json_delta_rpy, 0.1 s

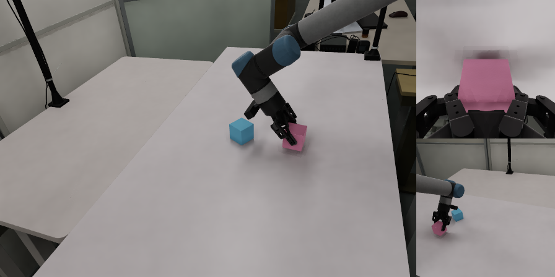R 514 123 52, -60 0 -80, 0 -100 -1, 57. Camera 371 958 647, 39 -71 -58, -90 -43 -8

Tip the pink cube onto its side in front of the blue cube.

{"arm": {"grip": 0.21}}
